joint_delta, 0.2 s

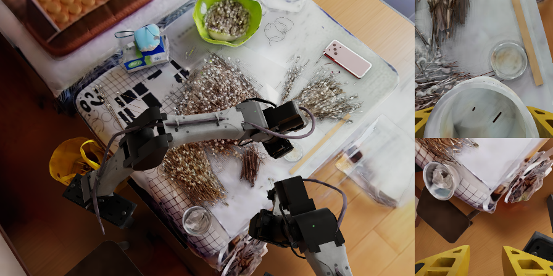R joints 42 64 58 -75 -19 29, 105 -138 176, -11 36 -93, 24 -90 -37, 25. L joints -47 129 112 -47 -5 -10, 379 -78 109, 37 -26 -89, -58 -81 -1, 62. Camera -59 -77 1088, 33 17 -93, 45 -89 0

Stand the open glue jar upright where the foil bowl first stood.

R500500500500500500501 L500476493498499500490
